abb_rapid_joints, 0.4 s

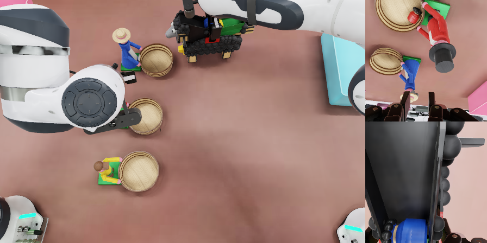R joints 28 54 16 -59 -13 111 -57, 618 -58 144, 1 1 -100, 98 18 1, 73. L joints -61 -16 2 -145 48 126 76, 348 212 282, 57 21 -80, -28 96 6, 24. Camera -4 -1 896, 36 3 -93, 3 -100 -2
T_ROB_R: MoveAbsJ [27.7,53.9,16.1,-58.6,-13.2,111.3,-57.1], vmax, fine, tool0;
T_ROB_R: g_MoveTo 72.9;
T_ROB_L: MoveAbsJ [-61.2,-16.4,2.2,-144.6,48.0,125.8,76.5], vmax, fine, tool0;
T_ROB_L: g_MoveTo 24.2;

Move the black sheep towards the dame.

T_ROB_R: MoveAbsJ [27.6,53.9,16.3,-58.8,-12.9,110.7,-57.1], vmax, fine, tool0;
T_ROB_R: g_MoveTo 31.8;
T_ROB_L: g_MoveTo 23.8;
